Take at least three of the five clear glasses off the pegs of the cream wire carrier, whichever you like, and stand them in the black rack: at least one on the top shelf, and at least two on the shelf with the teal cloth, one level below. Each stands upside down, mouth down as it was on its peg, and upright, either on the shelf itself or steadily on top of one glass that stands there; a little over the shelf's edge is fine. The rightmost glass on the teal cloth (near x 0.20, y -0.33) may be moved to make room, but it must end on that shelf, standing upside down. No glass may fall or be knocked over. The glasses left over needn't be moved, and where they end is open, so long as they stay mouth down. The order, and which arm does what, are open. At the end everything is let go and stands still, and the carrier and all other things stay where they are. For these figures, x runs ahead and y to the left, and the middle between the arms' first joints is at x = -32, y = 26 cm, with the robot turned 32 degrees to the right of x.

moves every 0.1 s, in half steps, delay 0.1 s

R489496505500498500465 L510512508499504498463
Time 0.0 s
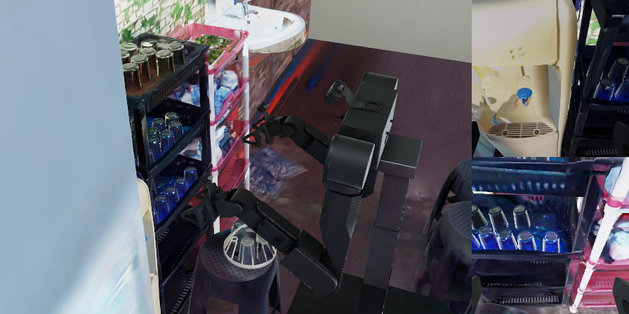C534 R511773688415540535539501592099e617795657 L465771580414536535539502592099e563795527

R478492512501496502465 L522522515499508496463
R453484525501494502477 L547550529499518490476
R435476538505492503500 L569570542499528488500
R416468551505490505500 L587592550494534485500
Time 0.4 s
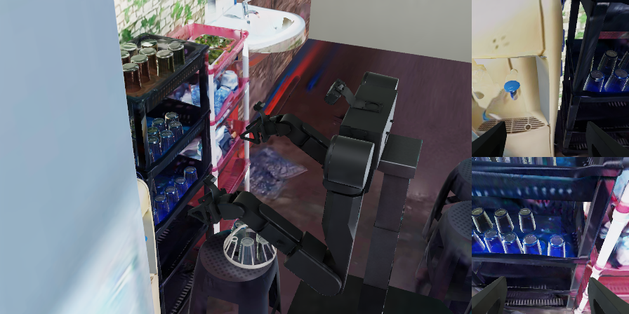C534 R504771690413538531534502594062e610794662 L472777585420539545549500587061e568795524

R408474553502490501500 L594604550489536482500
R405478554502490499500 L597612553489538482500
R403478548502488499500 L597610555489540482500
R401484547503488497500 L599614553487538483500
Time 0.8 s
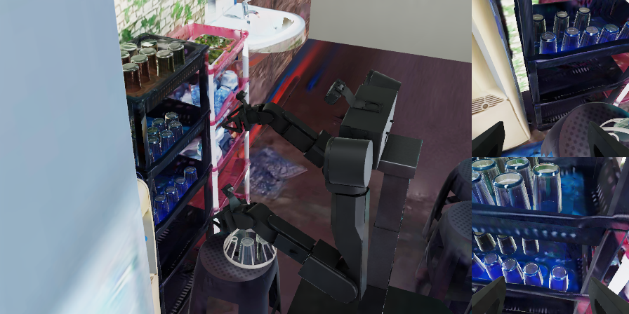C534 R486765698409535523525502597062e595788673 L491796596438549562570499571061e576793518

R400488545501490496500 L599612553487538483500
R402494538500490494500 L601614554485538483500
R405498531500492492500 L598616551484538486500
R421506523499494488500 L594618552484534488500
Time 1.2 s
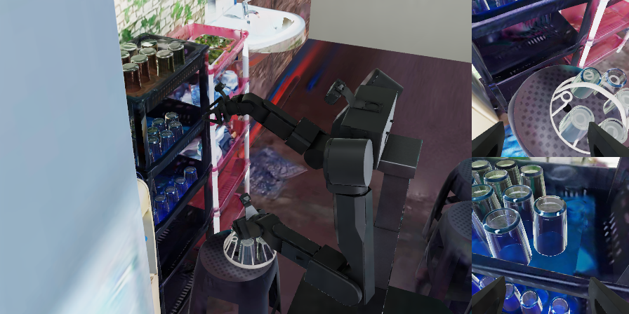C534 R467762704408537516518501598062e580779681 L509816609461558572586495550061e578793515

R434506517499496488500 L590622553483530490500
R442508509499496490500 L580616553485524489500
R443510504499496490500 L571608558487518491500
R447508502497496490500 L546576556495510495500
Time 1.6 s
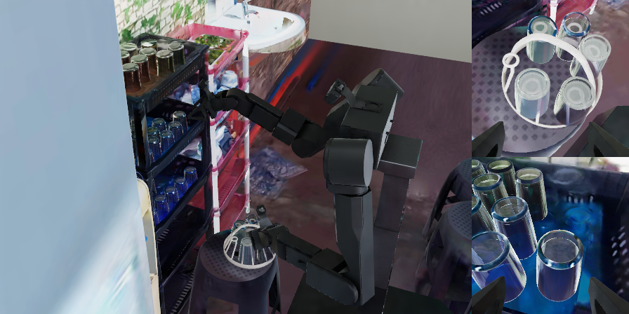C534 R456762708411543513515501599062e570771685 L524838617476567570593496535061e577793518

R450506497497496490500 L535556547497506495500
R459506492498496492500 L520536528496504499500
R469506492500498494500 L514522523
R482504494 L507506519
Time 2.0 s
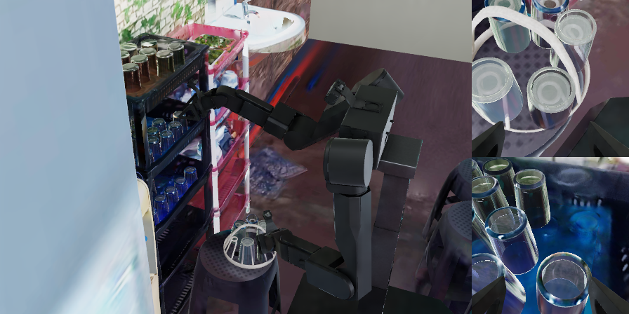C534 R448763708413547511513501599062e564765687 L529847622480569569594495533061e576795523

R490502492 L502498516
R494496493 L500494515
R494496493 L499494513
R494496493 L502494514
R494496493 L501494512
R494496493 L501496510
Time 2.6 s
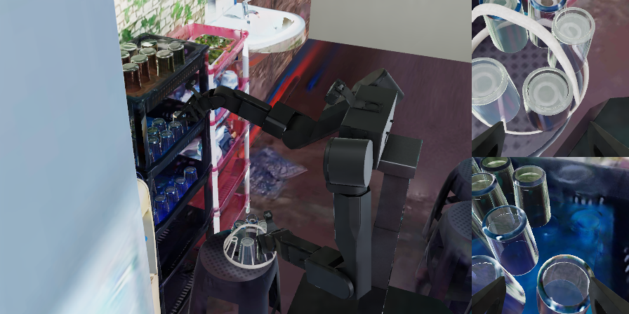C534 R448764707413548511513501599062e563765686 L530847623480569569594495532061e576795523

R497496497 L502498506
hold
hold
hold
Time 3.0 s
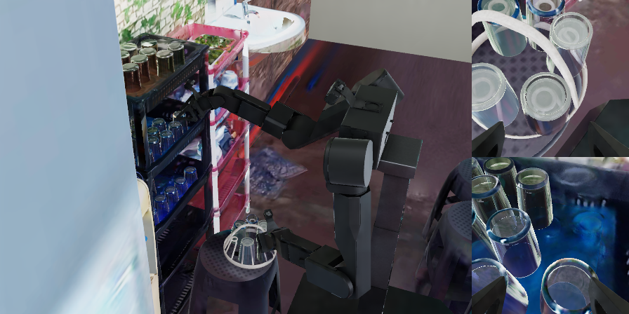C534 R447763707413548511513501599062e562764686 L530847623480569570594495532061e576795524

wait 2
R502498501501502502500 L500506500
R506496500501506502500 L499512502
R515492500501510504500 L497522505
R518484497500514506500 L496528507
R524498498499516502500 L497530511
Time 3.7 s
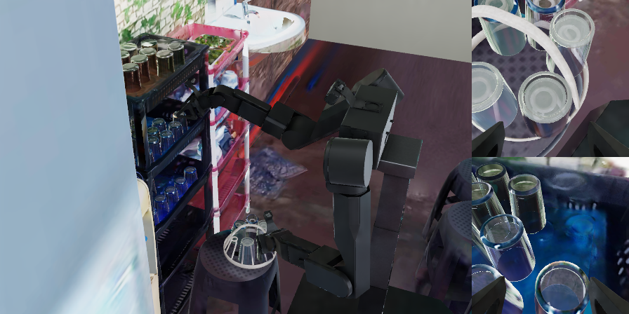C534 R448761708413546518520500598062e562766685 L529850625480568570594495532061e575796526

R524506498498516499500 L497528513
R521504501498512499500 L494520518
R516498500498508501500 L493512520
R511500503 L492508523
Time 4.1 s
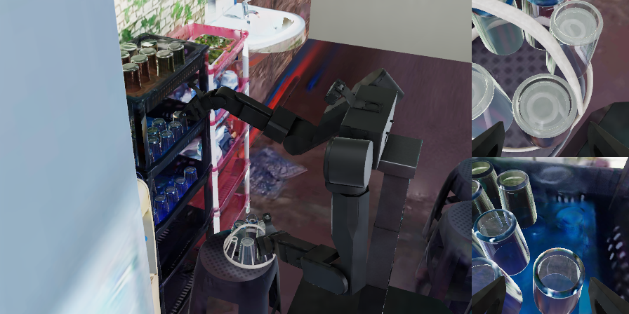C534 R451761708416548525528500596062e563768682 L528854628480569569594495532061e573796529

R508504500 L494508524
R506506498 L495506520
R506506500 L496506516
R506506500 L496504507
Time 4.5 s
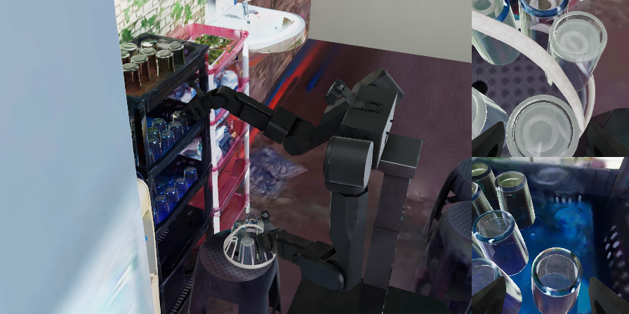C534 R451761708416547525529500596062e563769682 L527855632480569570594495532061e571797533

R509506502
R506504500
hold
hold
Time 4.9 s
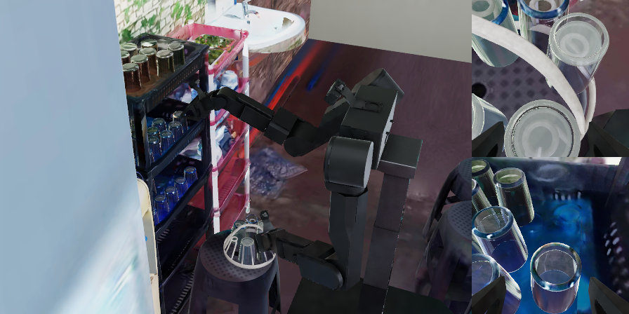C534 R452762708416548525529501596062e564769682 L527855632480569570594495532061e571797534

hold
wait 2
L499500498498500501460
L499500498498500501460
L500498500501500502460
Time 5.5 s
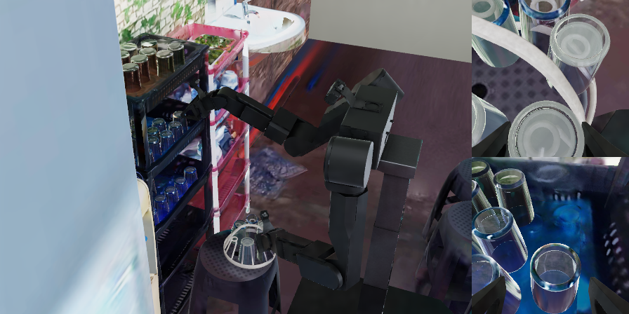C534 R452762708416547525529501596062e564769682 L527855632480569570594495532051e571797534

L500500500501500502460
L501500498500500500460
R500510500499500498500 L502492499
R499518502499498496500 L500484500
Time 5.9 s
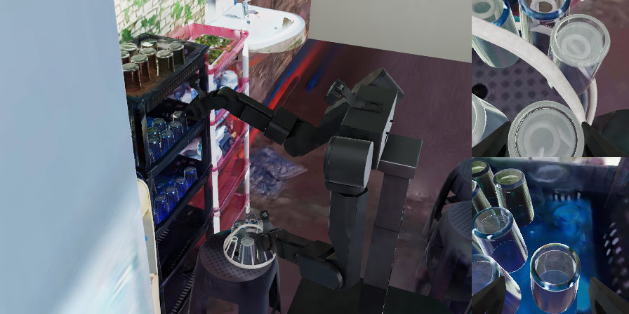C534 R452762708416547525529501596062e564769682 L527855632480569569594495532051e571797534

R495528503498498492500 L498468501
R492538508497498490500 L495450503
R482536511498498492500 L497438505
R479530514 L496436501
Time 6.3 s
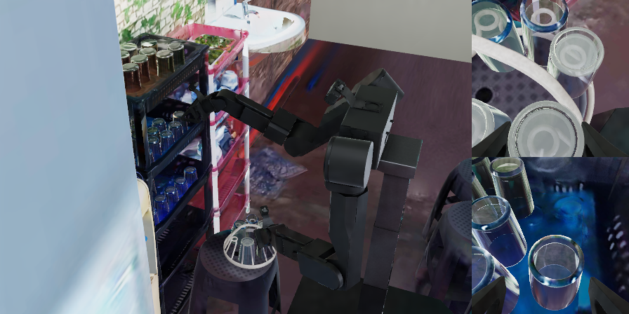C534 R452768709417551524528501596062e563769682 L526849633480570568595496532051e571797533

R475516515 L494436500
R472510513 L492434500
R476512512 L491432498
R480514511 L493430498e497498488
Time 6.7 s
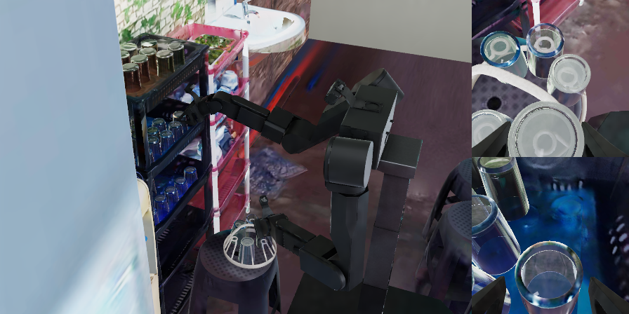C534 R448770712417551524529501596062e561766683 L525838634480571568595496532051e572797533

R489510505 L490408501e494498491
R492506502 L486386502
R496502501 L473358501509498504490
R496502501 L459338502514494507490
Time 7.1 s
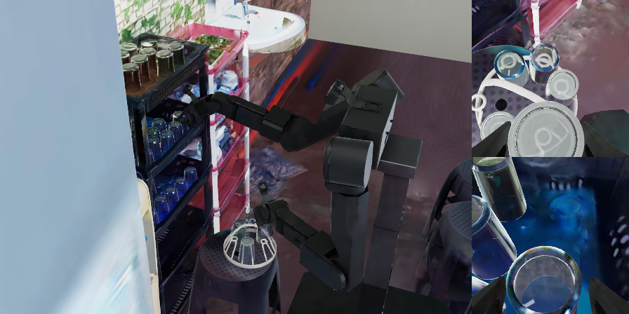C534 R447771712418552524529501596062e560765683 L525821633482572567594493532051e571797534

R496500501 L443330503518488512490
R496500501 L442330507520486511490
R497498503 L443336503521486509490e439496537
R497498503 L437338498520486511490e422492535
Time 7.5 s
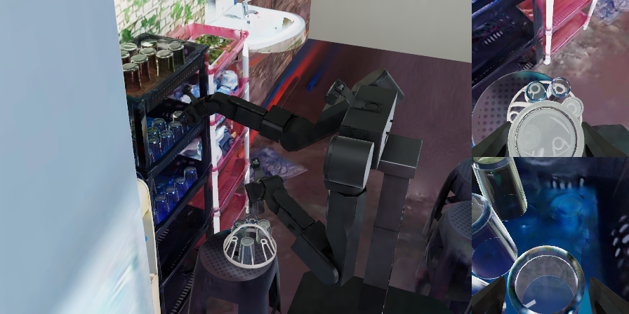C534 R446771712418552524528501596062e560765683 L514792633474567570591494541051e564797540

L438342491516488514490
L442346492518488512490
L443344494518486512490e396470544
L446342498518488512490e376456541
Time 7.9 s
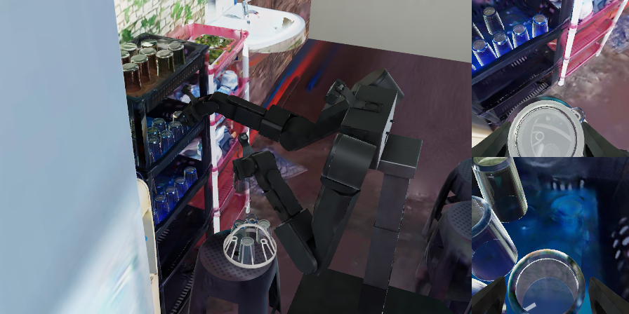C534 R446771712418552524528501596062e559764683 L502765631463560571586494550051e547792548

L445344494515492517490
L443356486512488513490
L441358488511486512490e283348437
L436358484500488525490e283308422
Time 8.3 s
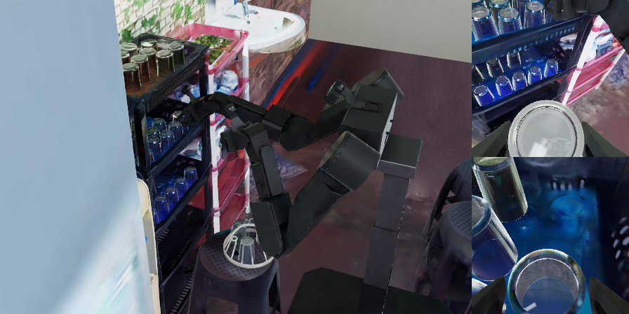C534 R446771712418552524528501596062e559764683 L491735631454551573582492557051e520776553

L433362491503486520490
L438368502504486514490
L431376514504484507490e421342500
L416374510501480512490
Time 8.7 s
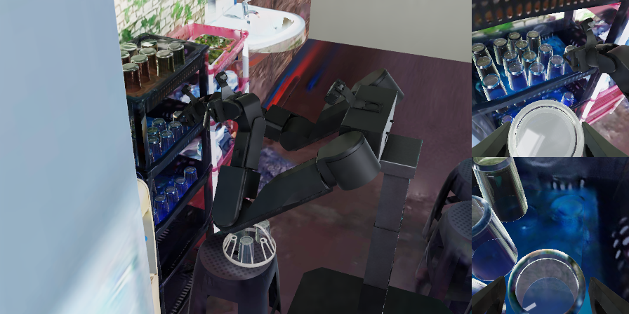C534 R446771712418552524528501596062e559764683 L481708632443542571577498563051e492743548

L408380518502478508490
L409388530502478501490e472378528
L420400544504482499490e480380534
L427412546499484504490
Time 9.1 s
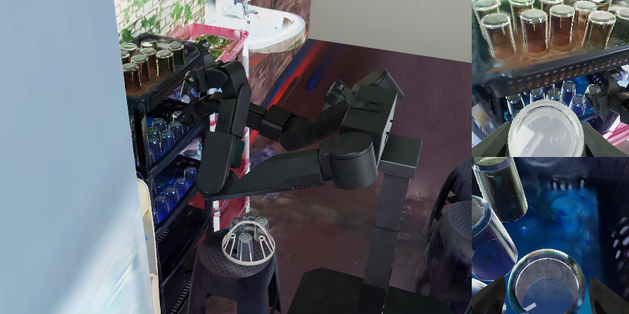C534 R446771712418552524528501596062e559764683 L464684636431537562567500574051e485721552

L446454539499490498490
L463478532499492496490
L481492515e499462502
L494490508e498468494
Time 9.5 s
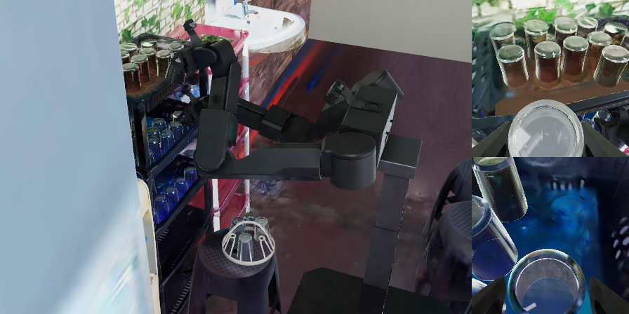C534 R446771712418552524528501596062e559764683 L456678643429538559563498577051e484709557

L495492495
L491496488
L491496488
L491498488
L489498488
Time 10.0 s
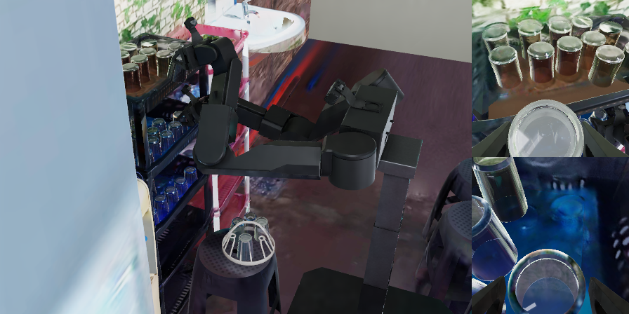C534 R446771712418552524528501596062e559764683 L457678644429539559564500577051e484706557

L494498491
L497498497
hold
hold
